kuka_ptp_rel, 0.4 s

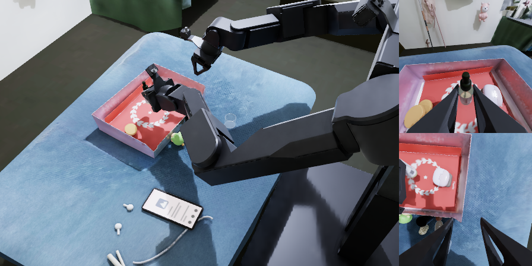R joints -54 26 66 -85 -55 -50 74, 542 -154 129, 34 2 -94, 2 -100 -1, 51. L joints 51 -8 -72 58 63 32 -9, 653 4 97, 87 -25 -42, -25 -97 5, 26. Camera 75 741 928, 31 -59 -74, -88 -47 0

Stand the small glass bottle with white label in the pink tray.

R: GRIP(50.4)
L: PTP_REL {A1 -1.57, A2 5.64, A3 2.11, A4 -16.19, A5 -4.18, A6 -10.78, A7 11.27}
L: GRIP(15.9)
